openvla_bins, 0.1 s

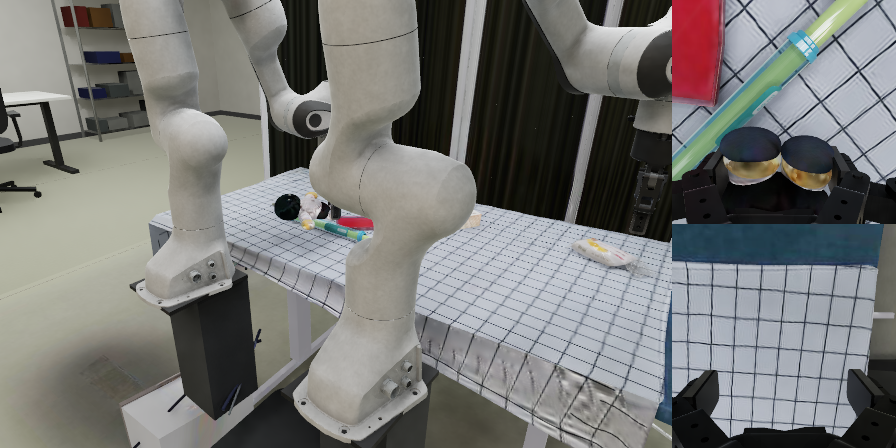R 518 -5 736, 0 92 39, -58 32 -75, 85. L -7 -39 1173, -2 92 39, 14 39 -91, 62. Camera 520, 0 -92 -39

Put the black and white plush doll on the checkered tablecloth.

128 128 128 128 128 128 255 132 132 121 128 131 128 64
